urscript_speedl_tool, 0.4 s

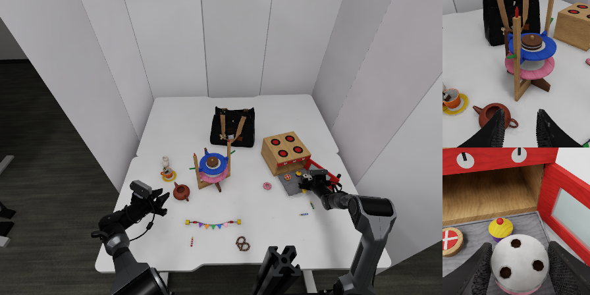R 402 887 623, -7 50 86, 100 0 8, 47. L -228 707 432, 46 44 77, 86 1 -51, 26. Camera 961, -1 73 68, 100 2 0

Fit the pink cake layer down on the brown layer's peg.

speedl(in_tool([0.112, -0.051, -0.109, 0.06, -0.01, -0.05]), a=5) # right
rq_move(162) # right
speedl(in_tool([0.000, 0.000, 0.000, 0.00, 0.00, 0.00]), a=5) # left
rq_move(187) # left
